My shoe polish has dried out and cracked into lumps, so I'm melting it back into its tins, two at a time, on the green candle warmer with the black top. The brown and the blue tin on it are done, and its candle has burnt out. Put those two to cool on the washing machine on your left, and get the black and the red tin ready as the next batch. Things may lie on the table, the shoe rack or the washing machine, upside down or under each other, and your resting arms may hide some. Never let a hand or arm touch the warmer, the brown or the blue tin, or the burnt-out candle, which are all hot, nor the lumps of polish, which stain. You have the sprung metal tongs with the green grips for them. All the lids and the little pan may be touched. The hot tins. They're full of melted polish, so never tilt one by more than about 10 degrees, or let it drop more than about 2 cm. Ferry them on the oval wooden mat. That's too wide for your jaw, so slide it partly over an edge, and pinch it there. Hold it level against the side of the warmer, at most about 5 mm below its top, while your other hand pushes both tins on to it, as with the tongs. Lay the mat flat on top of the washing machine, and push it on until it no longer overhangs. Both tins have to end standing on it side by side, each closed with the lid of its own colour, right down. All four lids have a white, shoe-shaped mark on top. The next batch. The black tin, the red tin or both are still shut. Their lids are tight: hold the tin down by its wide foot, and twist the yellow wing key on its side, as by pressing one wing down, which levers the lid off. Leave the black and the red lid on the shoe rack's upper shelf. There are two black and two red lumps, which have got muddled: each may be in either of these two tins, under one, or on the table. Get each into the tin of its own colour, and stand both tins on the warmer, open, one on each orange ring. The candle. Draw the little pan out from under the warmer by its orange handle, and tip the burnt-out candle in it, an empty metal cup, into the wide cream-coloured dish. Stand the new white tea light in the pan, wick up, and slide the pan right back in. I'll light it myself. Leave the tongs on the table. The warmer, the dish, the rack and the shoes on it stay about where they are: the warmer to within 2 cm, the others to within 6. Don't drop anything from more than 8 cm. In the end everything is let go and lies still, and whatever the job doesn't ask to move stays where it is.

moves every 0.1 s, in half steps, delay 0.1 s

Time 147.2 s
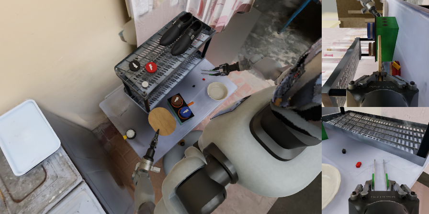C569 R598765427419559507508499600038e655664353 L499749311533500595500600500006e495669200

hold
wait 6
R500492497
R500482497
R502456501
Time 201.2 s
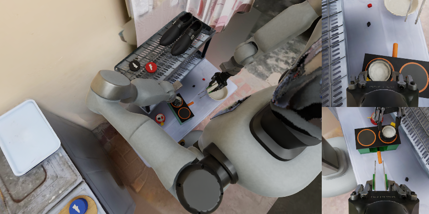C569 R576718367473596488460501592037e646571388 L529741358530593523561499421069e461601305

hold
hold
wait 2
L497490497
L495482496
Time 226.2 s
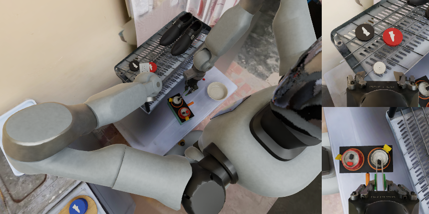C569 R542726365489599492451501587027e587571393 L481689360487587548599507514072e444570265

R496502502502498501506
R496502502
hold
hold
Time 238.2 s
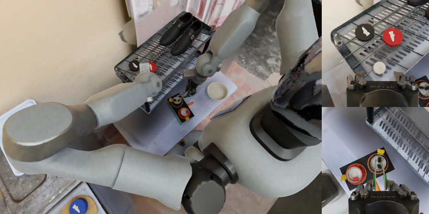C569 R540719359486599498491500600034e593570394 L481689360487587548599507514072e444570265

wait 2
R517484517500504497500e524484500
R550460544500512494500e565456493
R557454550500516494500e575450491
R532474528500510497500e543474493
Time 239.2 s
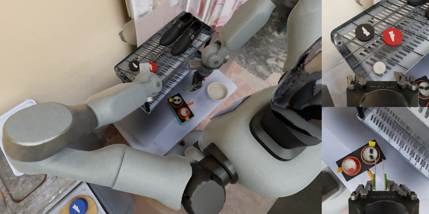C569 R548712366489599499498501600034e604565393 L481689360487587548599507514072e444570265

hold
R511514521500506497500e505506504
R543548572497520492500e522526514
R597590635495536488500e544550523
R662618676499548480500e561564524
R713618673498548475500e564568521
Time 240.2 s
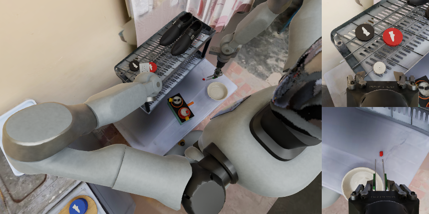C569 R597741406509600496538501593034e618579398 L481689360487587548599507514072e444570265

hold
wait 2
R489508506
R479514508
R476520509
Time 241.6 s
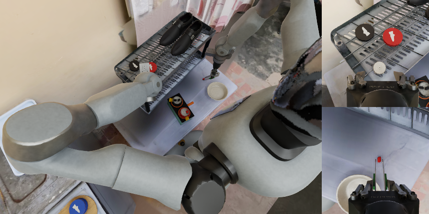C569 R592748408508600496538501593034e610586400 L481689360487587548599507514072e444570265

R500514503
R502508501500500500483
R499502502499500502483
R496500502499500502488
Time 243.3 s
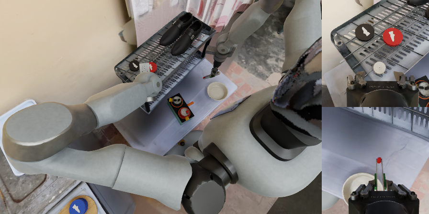C569 R590738404509600497536500593027e610577398 L481689360487587548599507514072e444570265

R482474420497494500490
R484482449
R483482450499494502490
R481478443
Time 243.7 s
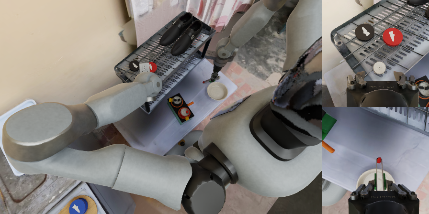C569 R588734393509600497533500595027e609573397 L481689360487587548599507514072e444570265

R477474424499494502490
R484482449499494502490e480484493
R484482449497494500490e477484493
R483478443500494500490
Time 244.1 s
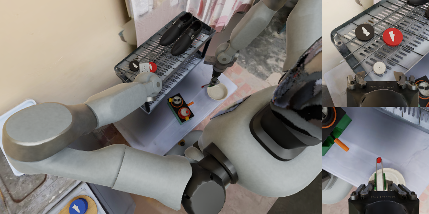C569 R584731382509600497530501596027e606570396 L481689360487587548599507514072e444570265

R480474426500494500490
R487482448
R484482449497494500490
R481478443500494500490
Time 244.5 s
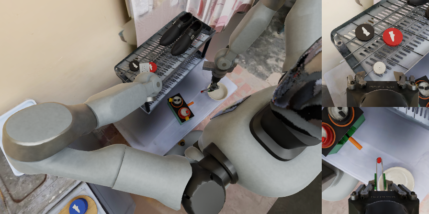C569 R581727372509600497527501596027e603569395 L481689360487587548599507514072e444570265

R477474426499492502490
R487482448499494502490
R481484452498494499490
R472482444500494500490
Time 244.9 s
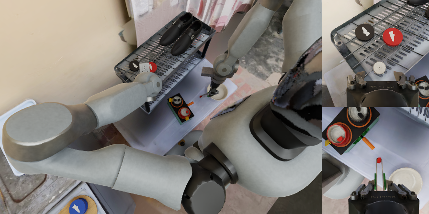C569 R577723361510600498523500597027e597568394 L481689360487587548599507514072e444570265

R466478430499492502490
R481486452
R470490458497494500490
R459488453500494500490
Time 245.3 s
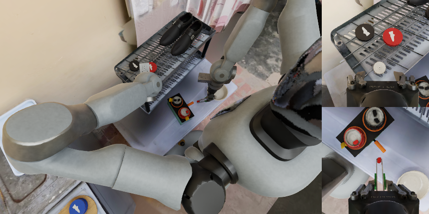C569 R571721351509600497520501598027e590568392 L481689360487587548599507514072e444570265

R450486448500492500490
R468490461499494502490
R470494471500494500490e490520505
R471494472e493526508
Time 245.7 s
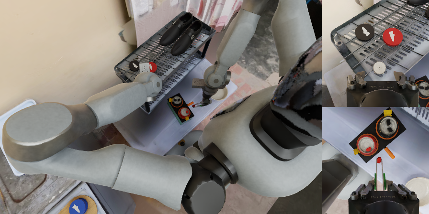C569 R564719343510600499516500599027e583570391 L481689360487587548599507514072e444570265

R467494471499496502490
R475496480
R482498484e499520507
R485498487e509526511
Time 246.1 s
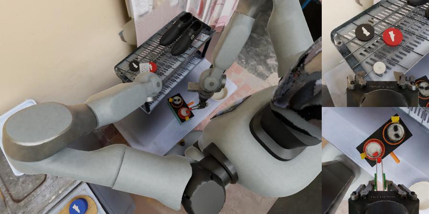C569 R558718339509600499513500599027e581574392 L481689360487587548599507514072e444570265

R491498489
R491498492498498499490
R491498492
R487498491e508522509
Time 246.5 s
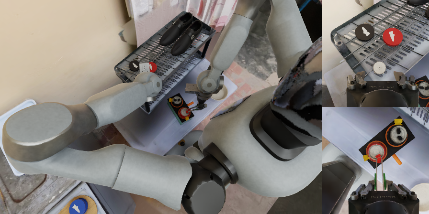C569 R556717337510600498513501599027e581577393 L481689360487587548599507514072e444570265

R489496491e514526512
R492498491
R497498497
R500500500
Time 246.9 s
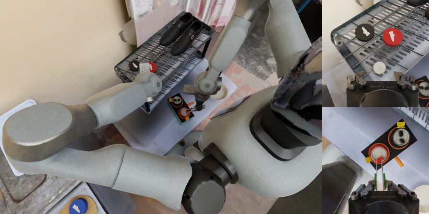C569 R554717336510600498513501599027e581580394 L481689360487587548599507514072e444570265

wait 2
R493502502
R485506502
R476514503
R476516503499498502490e498530506
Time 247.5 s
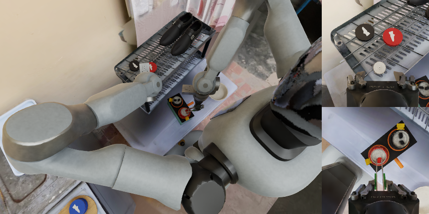C569 R552719336510600498513501599027e580581394 L481689360487587548599507514072e444570265

R485512502e506528508
R492512501
R493514502
R496512502
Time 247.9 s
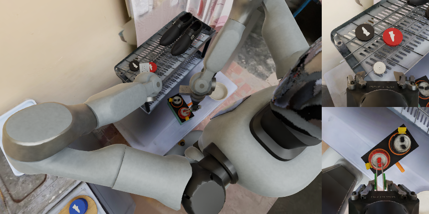C569 R549721336509600497512501599027e580585395 L481689360487587548599507514072e444570265

R500510500e503522505
R500512500e503524505
R498514499
R497514500
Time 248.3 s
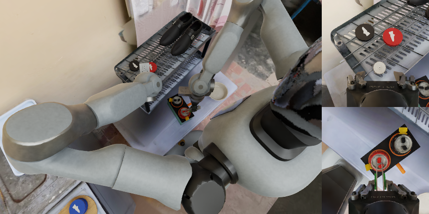C569 R549724336509600497512501599027e580589395 L481689360487587548599507514072e444570265

R499514502
R499510502
R502504501501500498514
R500502500500500500506e505508504
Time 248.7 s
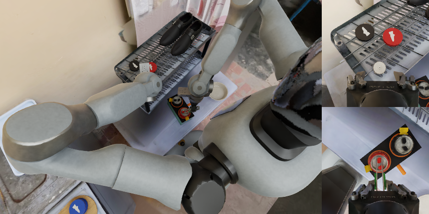C569 R549725336509600498512501599029e580590395 L481689360487587548599507514072e444570265

Re507508504
hold
hold
hold
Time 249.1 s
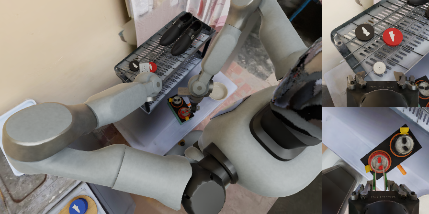C569 R548726336509600497512501599034e580590395 L481689360487587548599507514072e444570265

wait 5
R503490500
R503482500
R507464498
R507452498
R505458497
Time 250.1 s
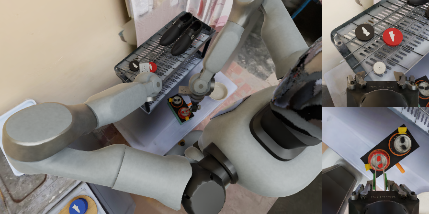C569 R550720336509600497512501599034e582587396 L481689360487587548599507514072e444570265

R504470498
R504484498
R501494498
hold
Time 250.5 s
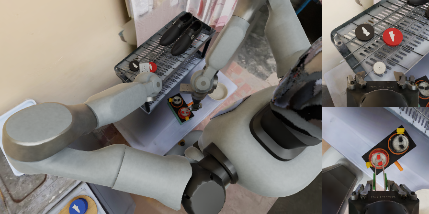C569 R550716336509600498512501599034e585584396 L481689360487587548599507514072e444570265

hold
R500500500e502500501
R494502500496502505500e517506507
R486506501492506512500e543516514
R483508504490510518500e567526521
R482510505487512521500e588534521
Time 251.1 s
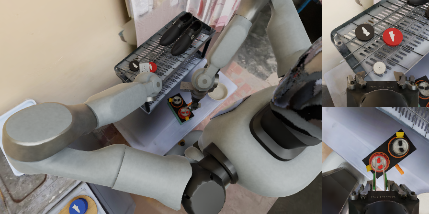C569 R546717337501600494515506599034e593587398 L481689360487587548599507514072e444570265

R482510511485514524500e608538520
R485508517483516528500e624542513
R493506523485518529500e638542501
R505506528486518528500e645544489
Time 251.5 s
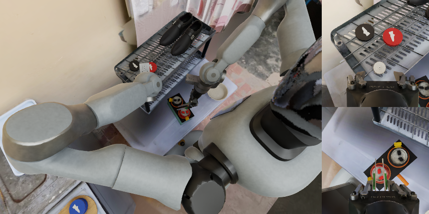C569 R542718341479597485521520596034e616594399 L481689360487587548599507514072e444570265

R515504532489516528500e650540475
R526502534493516526500e650536459
R540502533497514524500e648528444
R549500529499512523500e640520431
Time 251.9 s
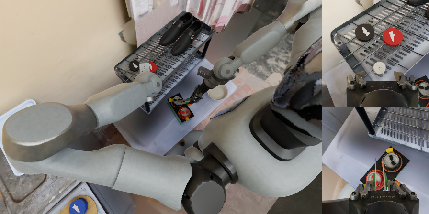C569 R545718349458590484524528593034e646601392 L481689360487587548599507514072e444570265

R560502526500512518500e631512421
R568502520501510514500e618504414
R569502512502508510500e602496414
R568502507503506508500e585492415
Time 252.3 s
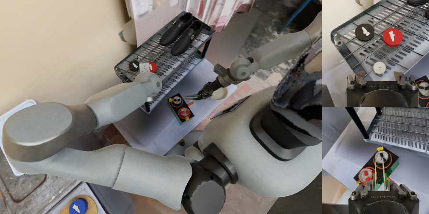C569 R558719354448585488526529592034e669602377 L481689360487587548599507514072e444570265

R562500502503504505500e570488423
R554502499503504503500e551488436
R540500497e535488454
R524500494502502501500e521494470
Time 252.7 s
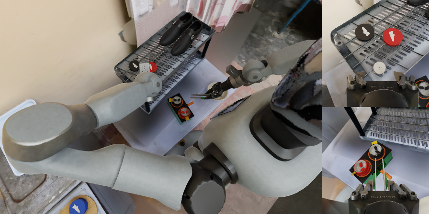C569 R569719355445583492527527592034e681600364 L481689360487587548599507514072e444570265

R507498498e508498488
R498498496
hold
R497498497
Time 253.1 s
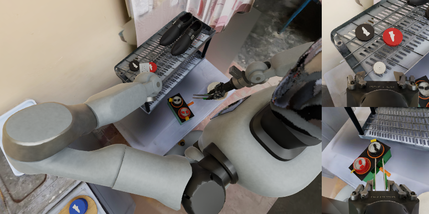C569 R570719355445583493528526592034e683600362 L481689360487587548599507514072e444570265

R497498497
R497498497
R497498497
R497498497
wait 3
R499504504e497500503
R500516521502498501500e491502513
R502532547506496502500e483506525
R505550571510494504500e474510536
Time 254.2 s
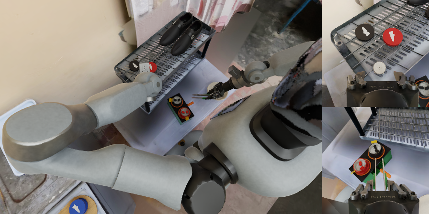C569 R569721358443582493525526593034e680601365 L481689360487587548599507514072e444570265

R503560582513492506500e465516543
R500568594515488508500e456524550
R495570597515484510500e451530553
R488570601516482512500e444540552
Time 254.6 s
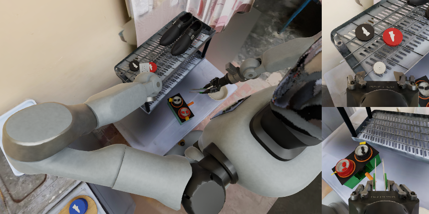C569 R567730372438578494517520597034e674604373 L481689360487587548599507514072e444570265

R486570592515478513500e441546549
R480568581515474513500e436554545
R478566568515474513500e437558538
R475560553514474515500e440562529
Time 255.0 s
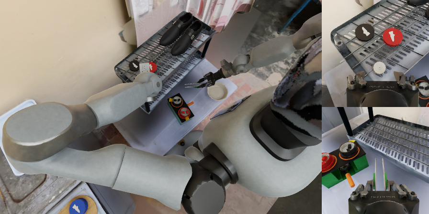C569 R561742388430571490497511599034e662614382 L481689360487587548599507514072e444570265

R480558538512474513500e442562521
R485554527509474511500e447560515
R487546518508478509500e454554507
R491538513508482507500e463544502
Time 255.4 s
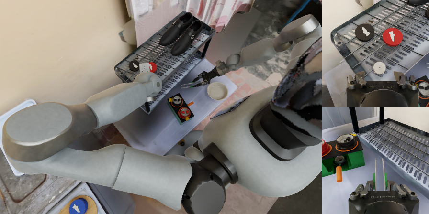C569 R555753393425563479475502597034e650626387 L481689360487587548599507514072e444570265

R498532506505486504500e473534500
R500520506503492503500e484520500
R503512505e493508499
R505504504
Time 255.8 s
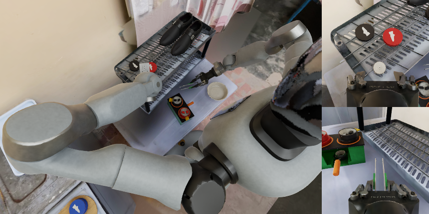C569 R554757393425562475469500595034e646632387 L481689360487587548599507514072e444570265

R503502503
R503502503
R503502503
R503502503
R503502503
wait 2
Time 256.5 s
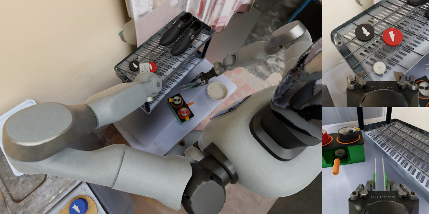C569 R554757394425562476469499595034e645632387 L481689360487587548599507514072e444570265

hold
R502514501
R502524501
R501520498
R500516500
R500516503
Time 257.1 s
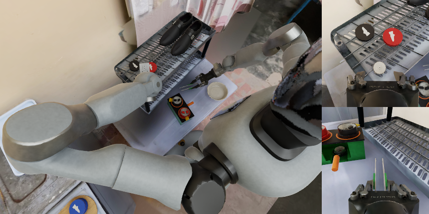C569 R555761393425562475468499595034e644635386 L481689360487587548599507514072e444570265

R499516502e502520489
R500516503e505520488
R500510503
R502510501
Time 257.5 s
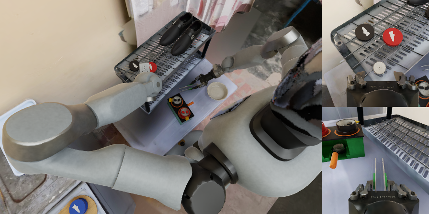C569 R555764394425562476468500595034e643638385 L481689360487587548599507514072e444570265

R499512502
R500510500
hold
Re508506494
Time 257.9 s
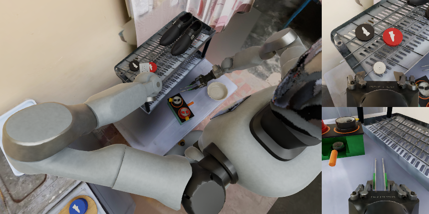C569 R554765393425562475468499595034e642639385 L481689360487587548599507514072e444570265

Re508506494
hold
hold
hold
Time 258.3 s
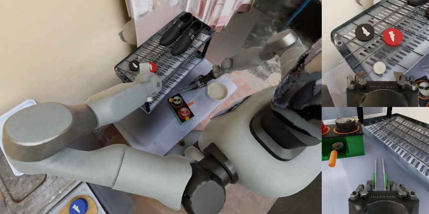C569 R554765394425562475468499595034e643640384 L481689360487587548599507514072e444570265

hold
hold
hold
R500500500500500500520
R500500500500500500520
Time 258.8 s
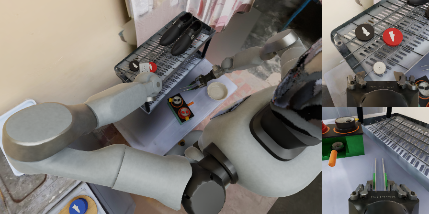C569 R554765394425562476468499595040e643640384 L481689360487587548599507514072e444570265

R500500500500500500514
hold
hold
hold
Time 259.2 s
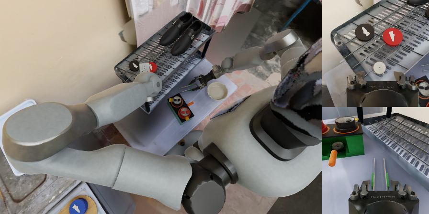C569 R554765394425562476468499595054e644639384 L481689360487587548599507514072e444570265

hold
R500488500
R500476500
R498450487498498496489
R497432470495494490489
R496444446490486484492
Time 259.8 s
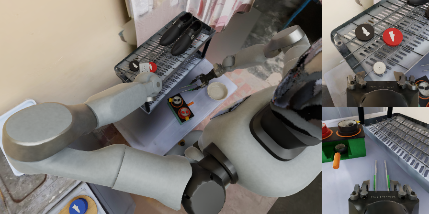C569 R556758392429565474467503594045e647634385 L481689360487587548599507514072e444570265

R498466429487482478500
R495482448491488486500
R495482451491488486500
R506488441489486479500
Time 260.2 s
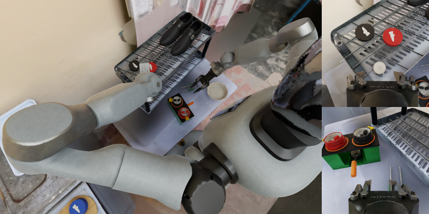C569 R558755380442572462460515590043e649628387 L481689360487587548599507514072e444570265

R494484452491488486500
R493486459492488488500
R495490463493490486500
R489488467495490490500
